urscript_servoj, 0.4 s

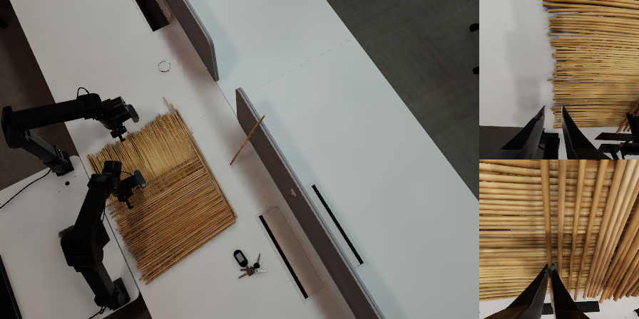R joints 61 124 96 -62 2 59, 200 54 28, -1 -3 -100, 5 -100 3, 5. L joints -3 95 75 -68 -1 -5, 300 291 102, -2 1 -100, 4 -100 -1, 26. Camera 542 -332 1303, 11 22 -97, 87 -49 -1
servoj([1.0586, 2.1682, 1.6833, -1.0853, 0.0423, 1.0258]) # right
rq_move(239) # right
servoj([-0.0482, 1.6616, 1.3135, -1.1882, -0.0182, -0.0828]) # left
rq_move(180) # left

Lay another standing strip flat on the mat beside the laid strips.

servoj([1.0548, 2.1727, 1.6825, -1.0786, 0.0430, 1.0216]) # right
rq_move(203) # right
